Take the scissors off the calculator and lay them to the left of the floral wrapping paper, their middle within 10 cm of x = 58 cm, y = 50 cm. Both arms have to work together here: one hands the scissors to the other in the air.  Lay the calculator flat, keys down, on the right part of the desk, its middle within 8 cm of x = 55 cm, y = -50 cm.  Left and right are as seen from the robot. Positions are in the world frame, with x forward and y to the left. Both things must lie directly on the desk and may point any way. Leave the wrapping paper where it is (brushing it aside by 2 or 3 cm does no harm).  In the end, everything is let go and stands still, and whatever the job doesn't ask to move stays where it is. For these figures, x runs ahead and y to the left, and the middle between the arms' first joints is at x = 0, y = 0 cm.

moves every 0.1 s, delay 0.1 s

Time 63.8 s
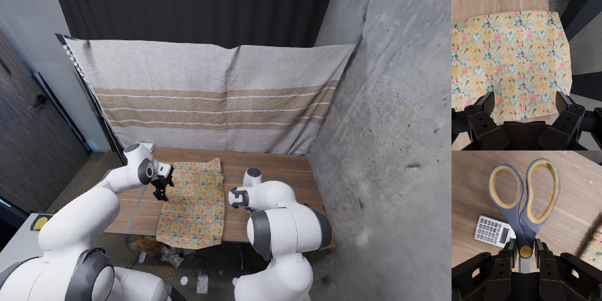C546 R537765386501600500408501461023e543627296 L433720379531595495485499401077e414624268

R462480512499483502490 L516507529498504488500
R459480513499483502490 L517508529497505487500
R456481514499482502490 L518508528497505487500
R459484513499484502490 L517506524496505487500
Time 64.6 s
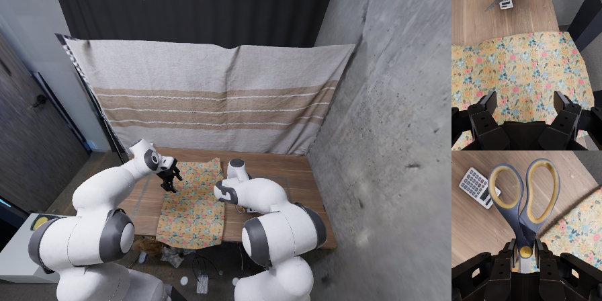C546 R515753391502600501429502430023e539627294 L441727395549586489479499402073e417625291

R453492516498481502490 L521508524496506485494
R456495516498483502490 L520507521497505486500
R453498518498482502490 L521509521497505486500
R451499519498481501490 L523509521497505485500
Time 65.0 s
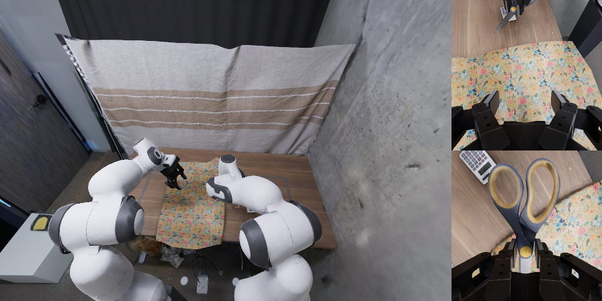C546 R504749394501600501443501418023e537627295 L446731401557581485476498403067e420628302

R456501518498483501490 L521507518497505486500
R457502518498484501490 L521508515497505486500
R460504517498485501490 L519507511497505487500
R464505517498487501490 L518505509498504487500
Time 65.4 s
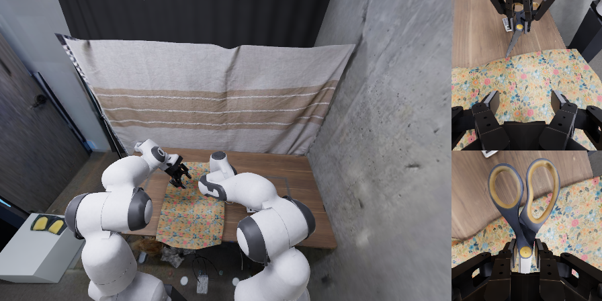C546 R493747397501600501458501409023e536629299 L452736405563575480473498404067e421632311

R467505515498489501490 L517502507498504488500
R471505514498491501490 L515499506499503489500
R478506512498494501490 L511496504499503491500
R481506511498494501490 L510494502500502491495
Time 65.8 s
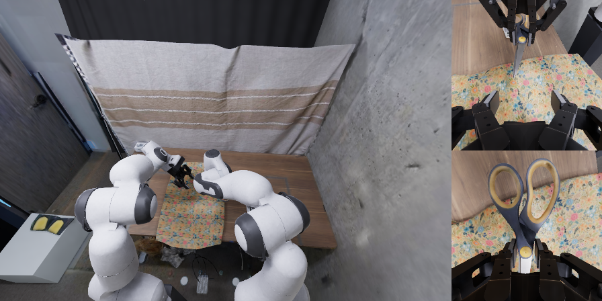C546 R487747398501600501466501406023e534630302 L455739406566571478471497404067e422634316

R482506510498495501490 L510494501500502491495
R481506509498495501490 L510494500500502491500
R480506509498495500490 L510495500499502491500
R480506509498495500490 L510495500499502491500
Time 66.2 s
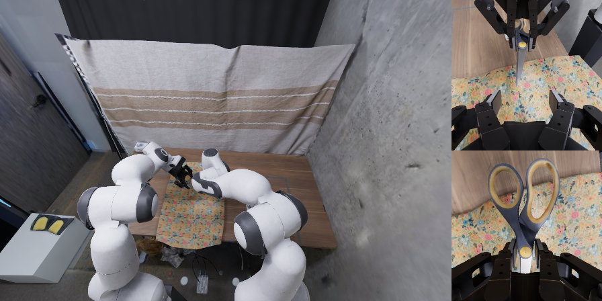C546 R485747400501600501471501404023e534631304 L456740406568570477470498405062e423635317

R480506509498495501490 L510495500499502491500
R483506508498497501490 L509494501500502492500
R486506508 L507492501500502493500
R488506507 L506491501500501493500
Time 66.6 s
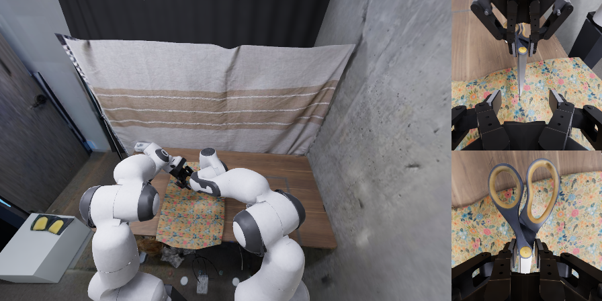C546 R482747400501600500474501403023e533632305 L458742406569568476469498405062e423636319

R489506506 L505490500500501493500
R489506506 L505490500500501493500
R490506506 L505490500500501493500
R491506506 L504492500500501495500
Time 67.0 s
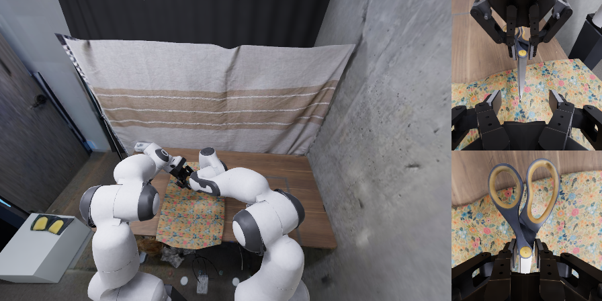C546 R481747401501600500475500403023e533633306 L458740406571566475468499405062e422636319

R494505505 L502495501500501497500
R497503503 L502498500
hold
R502498500
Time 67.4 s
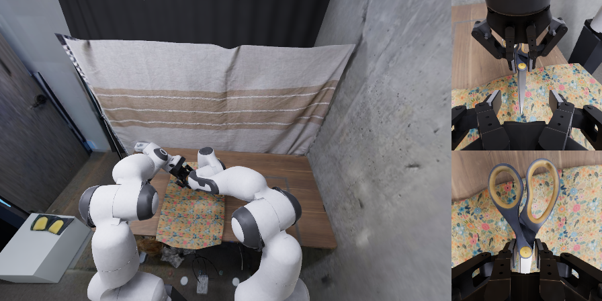C546 R479749402500600498475499403023e532634309 L459739406573564475467500405062e422636319

R502497499
R502498499
R502498498
R501498498
R501498498
R501498498
R502498498
R502498498
R502499498
